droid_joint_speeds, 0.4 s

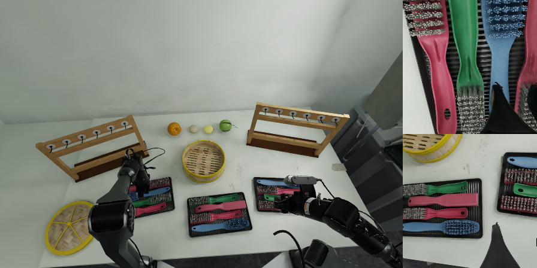R joints 44 45 -50 -10 69 45, 159 -200 243, 48 23 -84, 5 -97 -24, 35. L joints 4 99 -63 0 58 -89, 311 323 66, -1 1 -100, 100 5 -1, 28. Camera -71 74 926, 62 -2 -79, -6 -100 -2

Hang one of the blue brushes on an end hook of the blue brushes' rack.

[0.05, 0.03, -0.03, 0.00, 0.01, 0.03, 0.66, -0.01, 0.08, -0.03, 0.01, 0.00, -0.13, 0.72]
